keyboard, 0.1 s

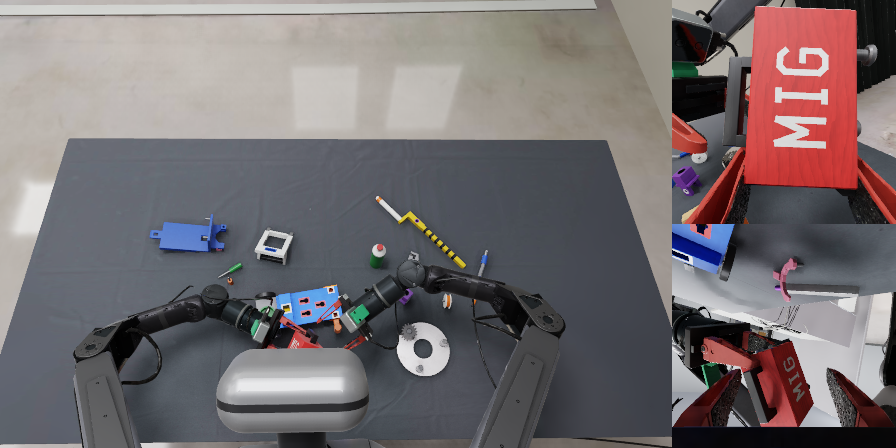R 10 1046 240, -78 39 -49, 60 22 -77, 77. L -64 1059 218, 89 -5 -45, -42 30 -86, 52. Camera 1208, 2 89 45, 100 -2 0

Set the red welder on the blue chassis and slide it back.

R> r1 s1 q1 L> d4 f1 s1 x41
